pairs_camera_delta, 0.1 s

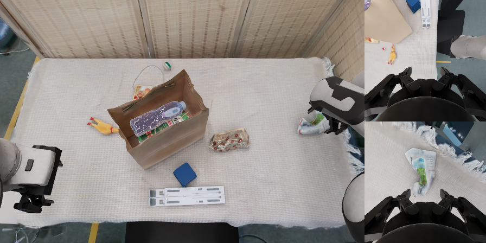R 518 0 846, 0 39 92, 47 81 -34, 85. L -327 156 567, 2 42 91, -2 91 -42, 85. Camera 871, -1 -39 -92

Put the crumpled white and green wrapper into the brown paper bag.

R: position x=-4 y=-3 z=+2 rotation rx=+0.0 ry=+0.4 rz=+0.8 grip=+1
